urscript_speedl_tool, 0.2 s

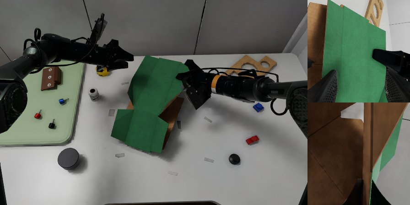R 89 595 471, -70 47 54, -46 -88 16, 3. L -84 540 496, 88 44 19, 47 -87 -15, 43. Camera 698, 0 85 53, 100 0 0

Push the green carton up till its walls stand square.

speedl(in_tool([-0.004, -0.070, -0.019, 0.01, 0.00, -0.01]), a=5) # right
rq_move(255) # right
speedl(in_tool([0.003, -0.001, -0.002, 0.00, 0.02, 0.00]), a=5) # left
rq_move(148) # left
